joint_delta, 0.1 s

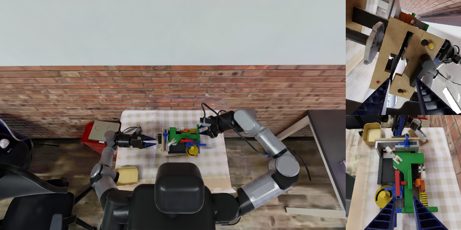R joints -90 -86 73 -94 39 -68 22, 393 -158 354, 1 70 -71, 100 0 2, 29. L joints -39 39 -24 -43 138 94 90, 378 112 203, 1 -100 -1, 38 -1 92, 42. Camera 25 -4 1296, 45 0 -89, -1 -100 0

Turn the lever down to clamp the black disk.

R500500500500500500500501 L497510489504512505413501
